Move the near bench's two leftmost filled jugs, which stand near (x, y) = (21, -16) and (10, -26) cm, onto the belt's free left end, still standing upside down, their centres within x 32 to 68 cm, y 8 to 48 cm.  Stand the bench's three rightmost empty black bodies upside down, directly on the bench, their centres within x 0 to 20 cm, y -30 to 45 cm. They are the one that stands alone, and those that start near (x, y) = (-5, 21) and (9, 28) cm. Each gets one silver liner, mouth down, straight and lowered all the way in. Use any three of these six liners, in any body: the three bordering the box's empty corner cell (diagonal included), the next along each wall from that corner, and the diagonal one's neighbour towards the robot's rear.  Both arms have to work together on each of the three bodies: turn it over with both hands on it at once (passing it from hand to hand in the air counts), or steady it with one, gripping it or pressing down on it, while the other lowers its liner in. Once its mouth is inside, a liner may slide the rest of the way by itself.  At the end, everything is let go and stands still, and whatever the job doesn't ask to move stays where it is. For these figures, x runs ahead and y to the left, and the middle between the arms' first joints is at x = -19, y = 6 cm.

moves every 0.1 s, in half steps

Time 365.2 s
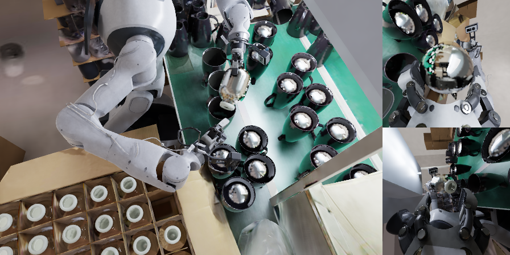C563 R530689349566521573486598485068e418659333 L544690394493537407472410466105e517657527

R442518452479516519500 L494506501529512477490
R442518452479516519500 L492506501531512477490
R442518452477516520500 L494510503531512479490
R440518452477516522500 L494512503531512479490
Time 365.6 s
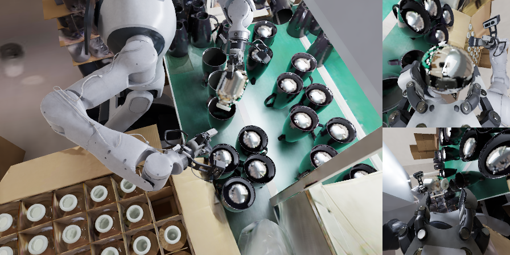C563 R519693339569540561470591473068e409652341 L541692395492557418455424452105e517647521

R440518452477516522500 L496512503531512477490
R440518452475516522500 L496512503531512477490
R442518452475516522500 L496514503531512479490
R443516454475516522500 L497514505531512479490e490466457
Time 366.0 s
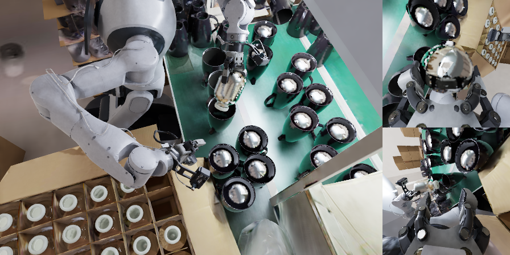C563 R508697330567560545454580462068e403644348 L540695396495574433440444443105e515638512

R441516454475516522500 L497514505531510477490e488470457
R440516452475516522500 L496514501529510477490
R440518452475518522500 L494516501529512477490
R441518454477518524500 L497520505531512479490
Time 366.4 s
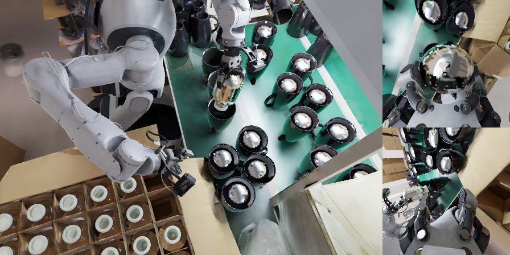C563 R498700321562574527440567456068e400638355 L538698396501585448429464440105e513632504

R441516456477516524500 L497522507531510479490
R441516454475516522500 L497526505531510477490
R441516454475516522500 L497540505531512477490
R439516455477516522500 L497550505531512477490e484508444
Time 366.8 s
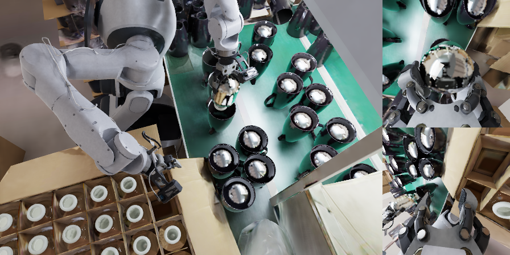C563 R485704310550587505424546454068e399631362 L537705397513594469419492442105e508628492

R439516457477516522500 L501562506520506485490e501530465
R439518457477516522500 L498568500507502495490
R441518458479514521500 L500574502
R441518458479514521500 L501576504
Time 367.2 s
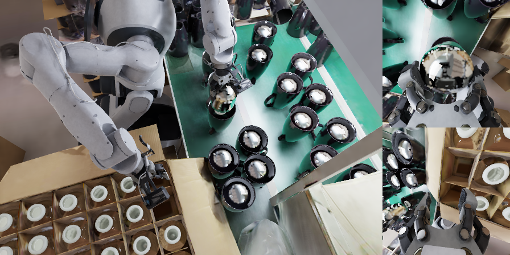C563 R475707302538592487415529456068e399627367 L536716397516595474417499444105e508633488

R439518457479516521500 L503570504e518556497
R439518459481516521500e500494510 L503566504e518558499
R441520458483514519500e499500504 L498540500
R448522461484510515500 L502516502
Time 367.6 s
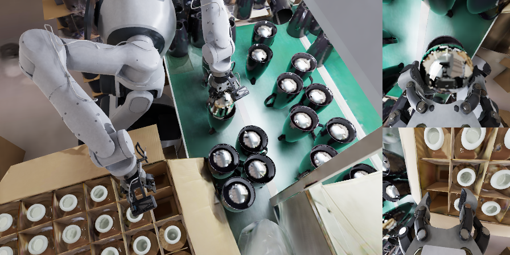C563 R462711291521593469407509463068e400626368 L536727397516595475417499444105e511642487

R466516479491506509500 L506502501
R471522484495506507500 L505502503
R471526480493504507500 L505502503e505516505
R471528482495504507500 L502502502e507520505
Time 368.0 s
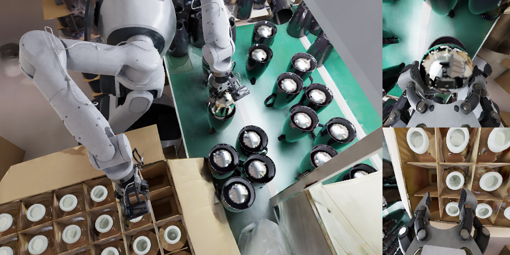C563 R456715287515592463406502466068e400626367 L537728398517595475417500444105e511643488

R480518487
R484516490
R486516490
R489518492498502500500
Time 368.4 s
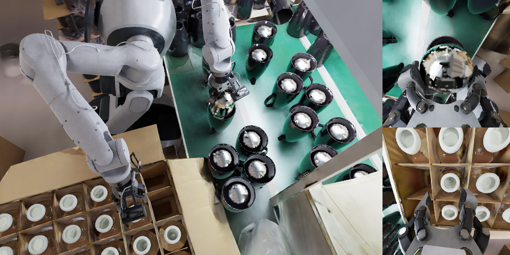C563 R453718285514592462406501467068e400627366 L536728397516595475418499443105e512644488

R491514493
R491512497 Le505516503
R493510497 Le505518503
R493510495
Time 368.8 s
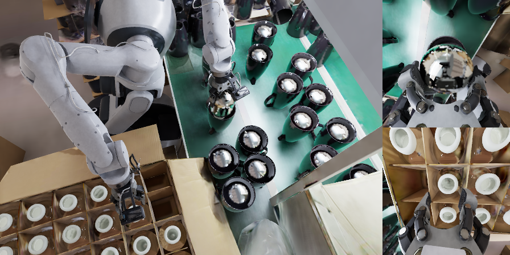C563 R452721284514591461405500467068e399628365 L536728397516595475418499443105e512646489

R493510495
R493510495
R495506497
hold
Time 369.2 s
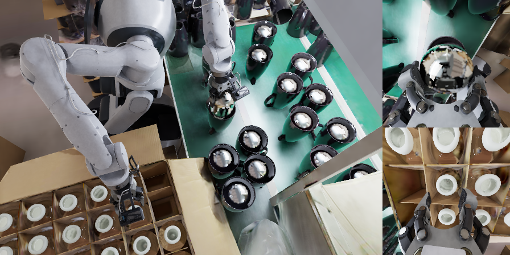C563 R451722284514591461405500467068e399629365 L537728397516595475418499443105e512646489

hold
hold
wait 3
R500502498 L500504500
R499506496 L500510500
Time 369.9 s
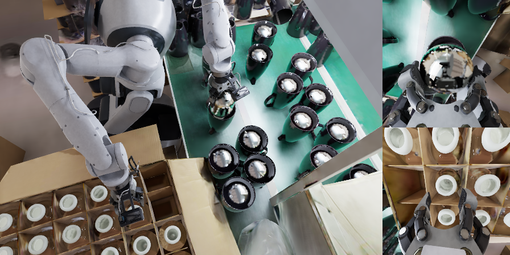C563 R451723283514591461405500467068e399629365 L536728397516595475418499443105e512646489

R501510496 L502512500
R501510496 L502514500
R501510496 L500514500
R501510496 L498514500
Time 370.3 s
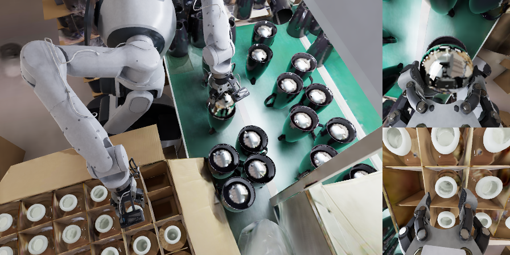C563 R451724283514591461406500467068e400630363 L537730398516595475418499443105e513648489

R501510496 L498512500e504524501
R501510496 L498514498e504526501
R499510496 L495514497
R501510496 L498512498
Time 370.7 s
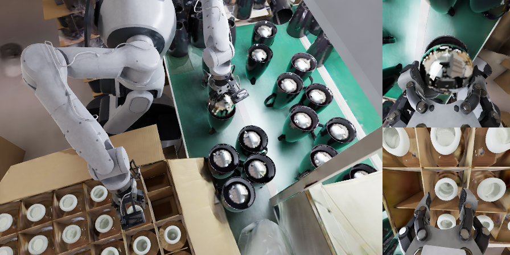C563 R452726282514591461406500467068e400631362 L537733398516595475418499443105e513651489

R501510496 L500512498
R501510496 L500512498
R499510496 L500514498
R499508494 L500514498e502522500
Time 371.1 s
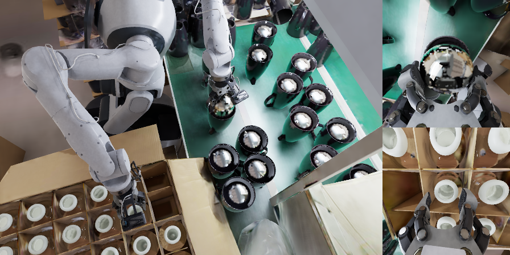C563 R452728281514591461406500467068e400632360 L537735398517595475418500443105e513653489

R501508496 L498514500e502524502
R501510496 L496512499
R501510496 L498512500
R501510494 L500512498
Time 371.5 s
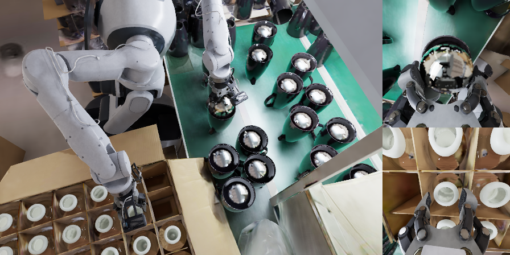C563 R452730280514591461406500467068e400633359 L537737398516595475418499443105e513656489

R501510496 L500512498
R499510496 L498512498
R499510496 L498514498e500522500
R499506496 L498510498e500520500
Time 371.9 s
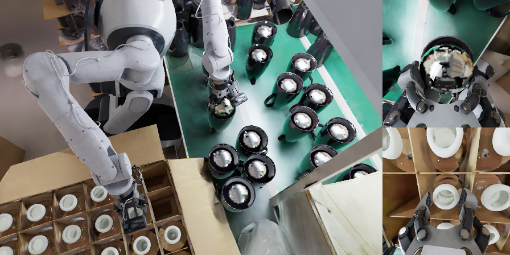C563 R452732279514591461405500467068e401634358 L537740398517595475418500443105e513658489

L496504499
hold
hold
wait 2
R500500500500500502460 L500500500500500500516
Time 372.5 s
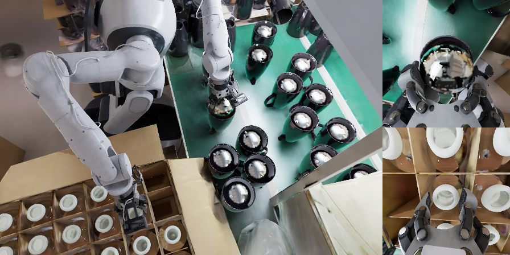C563 R452732279514591461405500467064e401634357 L537740398516595475418499443105e513659489

R500500500500500502460 L500500500500500500516
R500500502500500502460 L500500500500500500514
R500500502500500500460
R500500500500500500460
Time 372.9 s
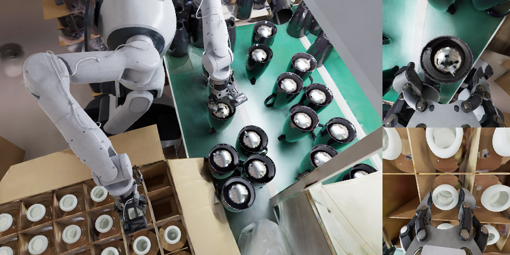C563 R452732279513591461405500468061e401634358 L537740397516595475418499443119e514659489

hold
hold
R500450502 L500472500
R500402500 L500442500
R501372492 L504424499494498503500
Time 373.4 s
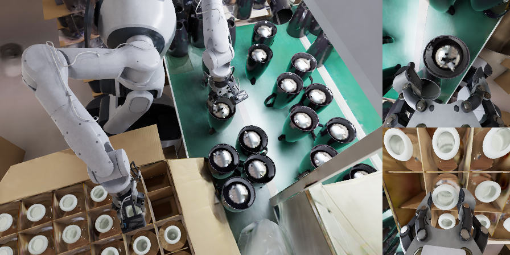C563 R453721280513592463405500467061e401629361 L537733398516596475418498443119e514656490

R499370492 L507424503489496506500
R497388492 L507444507487494508500
R497406490 L507460505489494508500e509510533
R497418494e501486522 L505472505489496508500e508516529
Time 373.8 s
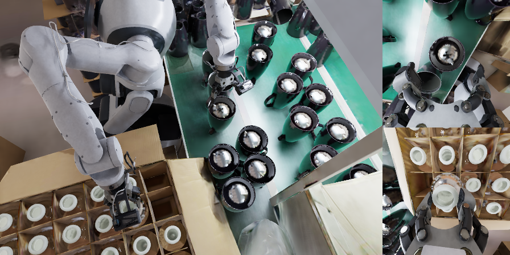C563 R453701280513592463406500467061e402622368 L538723399512594468420490440119e516654496

R497440492e498494514 L500482502491498507500
R501440494 L500484502491496507500
R504432499500500498490 L500482502489496508500
R504418497 L505482503487496508500
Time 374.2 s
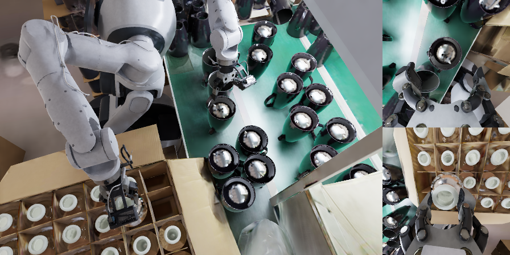C563 R453689280514592463406501467061e403620370 L539719400509592462423482439119e517656501

R501438496498500498490 L503488504491496505500
R522460515509492491490 L503484504487496508500
R544472536520484483490 L505478505484494513500
R555480540523480476490e489524481 L509478509480492513500
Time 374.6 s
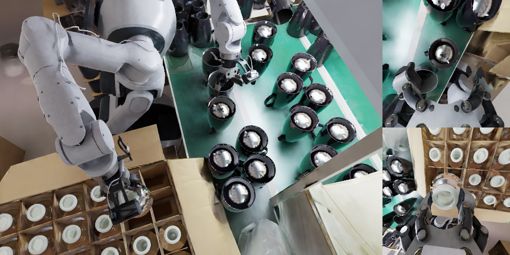C563 R459682286523594474409511460061e404619370 L540716401504589454427471438119e518659507

R557490540523480476490e488530475 L507480507480492513500
R559498542524480474490 L505482507480492515500
R559498544525478476490 L507480507480492513500
R557498544527478476490 L507482507480492513500
